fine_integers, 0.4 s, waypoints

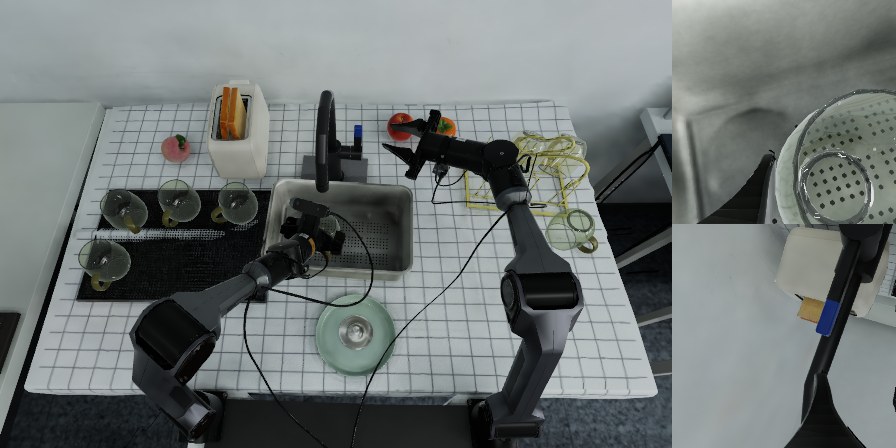R 528 -90 259, 47 84 -29, -86 36 -35, 38. L 399 66 77, 62 -22 -75, -31 -95 1, 89. Camera 9 -1 937, 42 3 -91, 3 -100 -2
52822,-8989,25895,-12448,14212,4742,3813,39857,6589,7685,27954,-4433,10491,8899

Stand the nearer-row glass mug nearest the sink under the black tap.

53955,-8405,25167,-11839,14430,5134,3791,40403,5464,7838,27814,-4616,10771,4777
